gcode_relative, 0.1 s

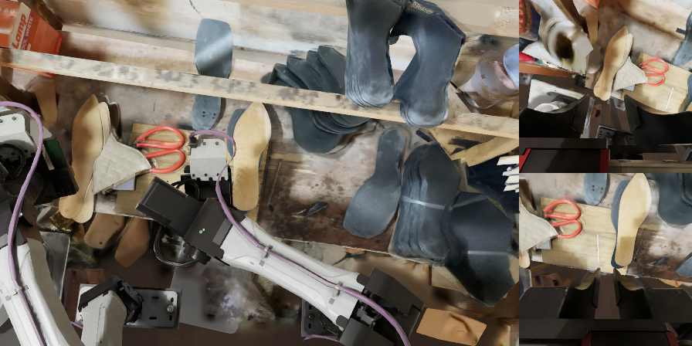R 216 58 133, 62 3 -78, 7 -100 1, 26. L 229 353 178, 63 18 -75, 27 -96 -1, 71. Camera 56 -36 983, 24 1 -97, 5 -100 0

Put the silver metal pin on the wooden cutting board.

T1 G91 G1 X0.0 Y0.0 Z0.0 A0.0 B0.0 C0.0 S25.7
T2 G91 G1 X0.0 Y0.0 Z0.0 A0.0 B0.0 C0.0 S72.1
